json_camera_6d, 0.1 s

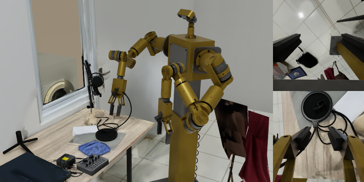R -138 146 1825, -15 99 -4, -82 -10 56, 43. L 141 256 1512, -2 93 36, -34 -34 88, 91. Camera 865, 0 -94 -34
{"right": {"position": [-0.138, 0.146, 1.825], "rotation": [-0.545, -0.114, -0.831, -0.825, -0.104, 0.556], "gripper": 0.043}, "left": {"position": [0.141, 0.256, 1.512], "rotation": [-0.941, 0.105, -0.323, -0.339, -0.341, 0.877], "gripper": 0.091}}

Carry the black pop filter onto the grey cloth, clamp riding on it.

{"done": true}
